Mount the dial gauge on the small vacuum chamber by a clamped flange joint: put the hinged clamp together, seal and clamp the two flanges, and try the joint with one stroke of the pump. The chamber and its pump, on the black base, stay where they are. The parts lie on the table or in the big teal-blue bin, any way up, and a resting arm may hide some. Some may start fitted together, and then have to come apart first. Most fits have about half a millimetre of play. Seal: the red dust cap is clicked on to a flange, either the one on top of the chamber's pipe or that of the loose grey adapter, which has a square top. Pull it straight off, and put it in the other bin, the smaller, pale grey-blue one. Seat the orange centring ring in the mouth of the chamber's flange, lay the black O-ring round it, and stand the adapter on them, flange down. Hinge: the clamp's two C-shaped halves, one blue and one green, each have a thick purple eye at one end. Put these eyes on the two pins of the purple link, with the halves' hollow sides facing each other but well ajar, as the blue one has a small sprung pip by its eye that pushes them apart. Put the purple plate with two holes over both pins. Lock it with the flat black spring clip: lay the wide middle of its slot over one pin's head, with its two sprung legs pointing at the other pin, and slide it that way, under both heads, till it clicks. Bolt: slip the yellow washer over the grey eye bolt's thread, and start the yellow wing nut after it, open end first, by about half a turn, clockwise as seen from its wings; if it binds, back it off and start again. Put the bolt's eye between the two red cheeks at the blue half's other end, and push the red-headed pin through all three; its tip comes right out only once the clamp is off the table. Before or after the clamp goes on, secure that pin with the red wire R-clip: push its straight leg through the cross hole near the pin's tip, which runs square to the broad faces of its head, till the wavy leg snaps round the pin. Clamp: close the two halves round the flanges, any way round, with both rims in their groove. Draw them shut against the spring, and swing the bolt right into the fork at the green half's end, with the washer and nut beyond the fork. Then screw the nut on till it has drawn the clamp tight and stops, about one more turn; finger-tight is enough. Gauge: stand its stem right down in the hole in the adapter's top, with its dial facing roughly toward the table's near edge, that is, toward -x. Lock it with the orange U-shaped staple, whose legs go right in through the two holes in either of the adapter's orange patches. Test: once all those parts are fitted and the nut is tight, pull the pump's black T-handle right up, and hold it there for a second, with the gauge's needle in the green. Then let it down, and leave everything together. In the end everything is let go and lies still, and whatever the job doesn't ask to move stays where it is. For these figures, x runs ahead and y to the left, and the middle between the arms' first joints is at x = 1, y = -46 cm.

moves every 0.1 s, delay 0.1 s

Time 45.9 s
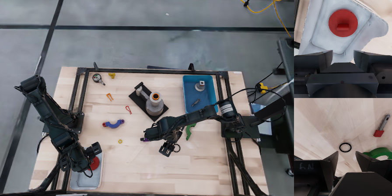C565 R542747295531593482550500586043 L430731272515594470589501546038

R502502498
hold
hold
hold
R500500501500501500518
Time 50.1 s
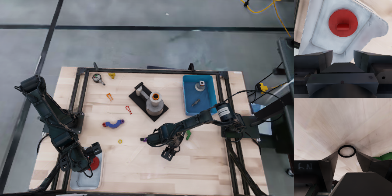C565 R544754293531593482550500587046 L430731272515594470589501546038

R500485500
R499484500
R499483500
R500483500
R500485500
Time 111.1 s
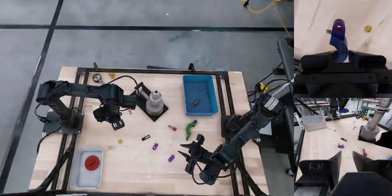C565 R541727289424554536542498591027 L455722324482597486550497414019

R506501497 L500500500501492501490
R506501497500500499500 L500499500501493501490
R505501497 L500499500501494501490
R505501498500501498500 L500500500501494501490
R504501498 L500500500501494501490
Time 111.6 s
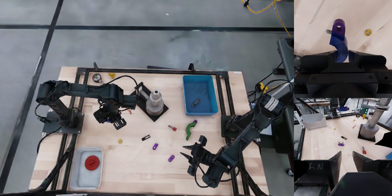C565 R543727288426556537543497590027 L455722324483597486560499420019

R504500498 L500500500501494501490
R504501497 L500500500501495501490
R505501498499500499500 L500500500500495501490
R505501498 L501500500500495500490
R504500498 L500500499501495501490
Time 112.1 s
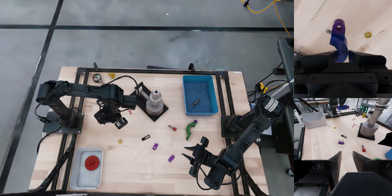C565 R545727287427557537543498590027 L455722324482597486567501425019

R504500497500501499500 L500500499501495501490
R504500498 L501500500501494500490
R504501498 L500499500501494501490
R503501499 L500499500500496500490
L501499500503476503490
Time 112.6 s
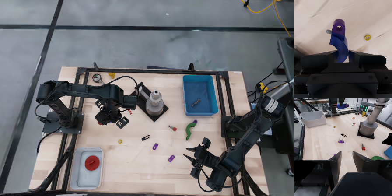C565 R547727285427558537544497590027 L455722324482597486573503432019

L500500500506456506490
L500500500508444508490
L500500500508444508490
L501500500507445508490
L501500500507444508490
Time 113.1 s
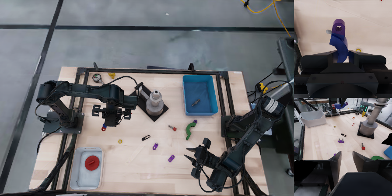C565 R547727285427558537544497590027 L455722324483598486598518504019

L500500500508445508490
L500500500508445508490
L500499500507444508490
L500499499507445508490
L500500499505467505490
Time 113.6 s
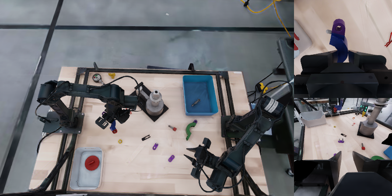C565 R547727285427558537544497590027 L455722325483598486540519590019

L500500500502489502490
hold
hold
hold
L505500500500499499490
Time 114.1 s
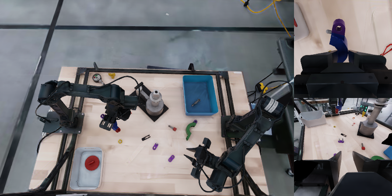C565 R547727285428558537544497590027 L455722324483598487531518593019

L520503499502497497490
L540506498506493494490
L558510496508489491490
L572513492508485488490
L580516486507483486490
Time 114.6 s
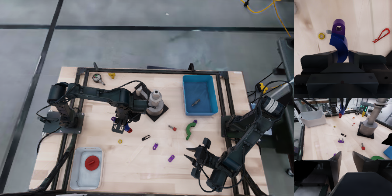C565 R547727285428558537544497590027 L473726323493600494521508597019

L584519480506482484490
L582521475504482483490
L577522472502482483490
L567521471500483484490
L554519473499485486490
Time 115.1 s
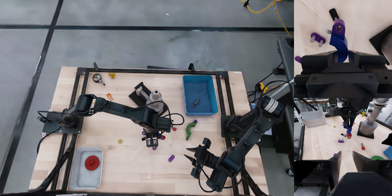C565 R547727285428558537544497590027 L515739310523597505488497599019

L540514477499489489490
L524508486499493493490
L510502495499497497490
L502500500
hold
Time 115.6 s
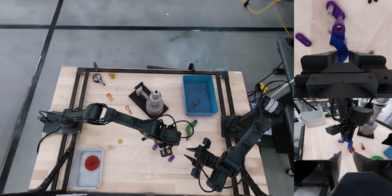C565 R547727285428558537544497590027 L526743304533594508477500597019

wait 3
L502503499500502498490
L502507499500503498490
L502507499500503498490
L501506499
L500506499
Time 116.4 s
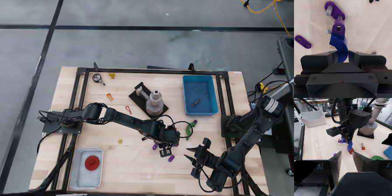C565 R547727285428558537544497590027 L526746303535594506480501598019

L500504500
L500504500
L500505500
L500505500
L500505500
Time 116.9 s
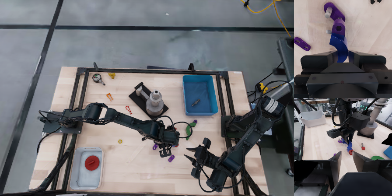C565 R547727285428558537544497590027 L526748303535593506480501598019

L501504500
L500505500
L500505500
L500506500
L500506500
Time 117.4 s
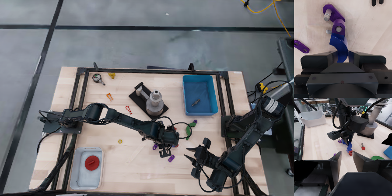C565 R547727285428558537544497590027 L526750303535593506480501598019

L500505500
L500505500
L500505500
L500503500
hold
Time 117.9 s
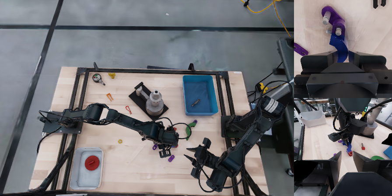C565 R547727285428558537544497590027 L526752303535593506480501598019

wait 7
R500500500500500499506 L500501500500500500514
R500500500500500499506 L500501500500499500509
L500501500500500500507
hold
hold
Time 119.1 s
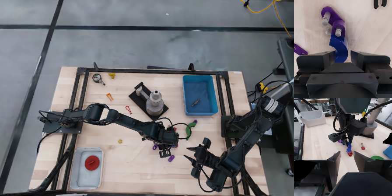C565 R547727285428559537544497590032 L526753303535593506480501598028

hold
L499493500
L497487500
L497484500
L497485499
L497485499
L498490499
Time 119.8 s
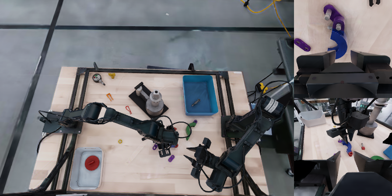C565 R547727285428559537544497590032 L525747303535593506480501598028

L494494501
L488497501
L486497502
L487496502
L488496502
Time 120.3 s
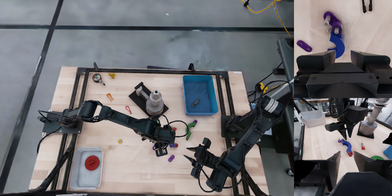C565 R547727285428559537544497590032 L520744304535593506481501598028

L489497502
L492498501
L492499502
L492500502
L492501502
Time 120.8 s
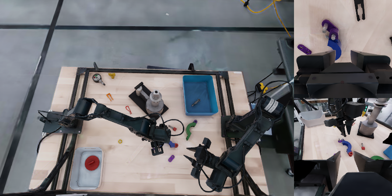C565 R547727285428559537544497590032 L516743305535593506481501598028

L493500501
L494500501
L494500501
L495500501
L495500500
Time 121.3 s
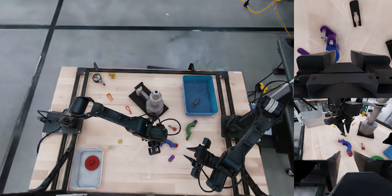C565 R547727285428559537544497590032 L513743305535593506481501598028

L496500501
L495500501
L495500502
L495500501
L496500501
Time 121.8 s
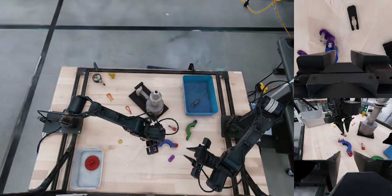C565 R547727285428559537544497590032 L510743306535593506481501598028

L496500501
L495500500
L495500500
L496500501
hold
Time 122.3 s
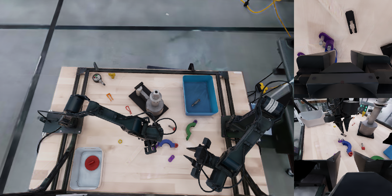C565 R547727285428559537544497590032 L508743306535593506481501598028

hold
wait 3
R499502502499501499500
R498508511496506496500
R496515522491512493500
R496521532486518490500
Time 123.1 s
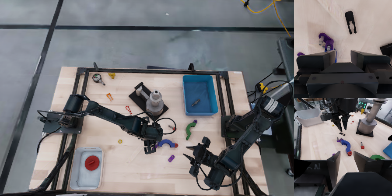C565 R547729288432562539549499587032 L508742306536593506481501598028

R500525538482523488500
R504527540479528487500
R509527542476533486500
R513524540475536486500
R516521535474537488500
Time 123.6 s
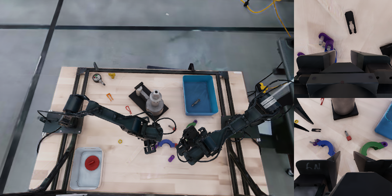C565 R550743310472589535588510546032 L508742306536593506481501598028

R517517529475537490500
R518513524477536491500
R516508518479532492500
R512504512482527494500
R509502508486521496500
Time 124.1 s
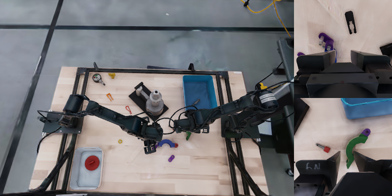C565 R559748320499600506599502485032 L508742306536593506481501598028

R505501504492513498500
R502501502497505499500
hold
hold
hold
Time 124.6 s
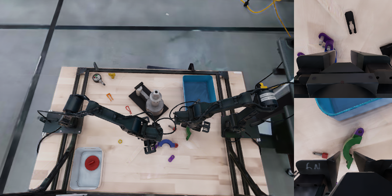C565 R560748321501600499596499474032 L508742306536593506481501598028

hold
R499503500
R500506500
R500506500
R500506499
R499506499
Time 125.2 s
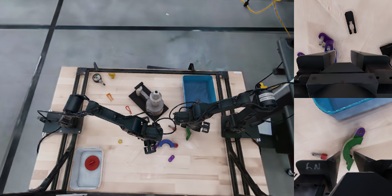C565 R560751321501600499596499474032 L508742306536593506481501598028

R499505500
R500505500
R499505500
R499503500
R500504500
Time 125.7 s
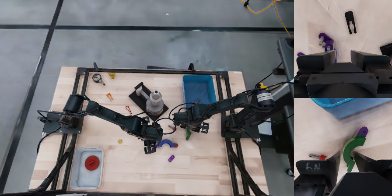C565 R560753321501600499596499474032 L508742306536593506481501598028

R500504499
R500505499
R499505500
R499505500
R500505500
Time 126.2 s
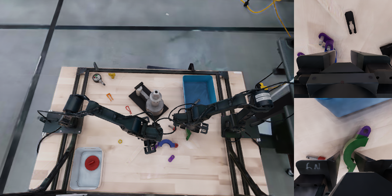C565 R560755321501600499597499474032 L508742306536593506481501598028

R500503500
hold
hold
hold
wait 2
R500500500500500500468
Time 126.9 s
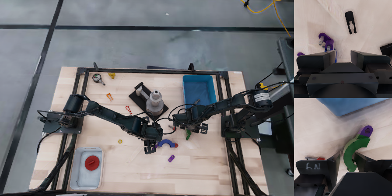C565 R560756321501600499597499474032 L508742306536593506481501598028

R499500500500500501468
R500500500500500500481
R500500500500500500482
R500500500500500500482
hold
R500494500 L496500500500503497500
R500488500 L491501501501506493500
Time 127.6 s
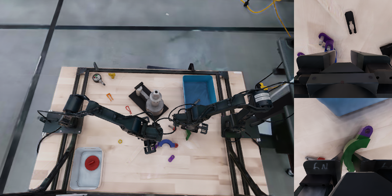C565 R559756321500600499597499474019 L507742306537593506481501598028

R499486500 L490501502501507492500
R500486499 L491501502501506494500
R500485499 L492500501501505495500
R500485500 L493500501500505495500
R499485500 L494500501500505496500
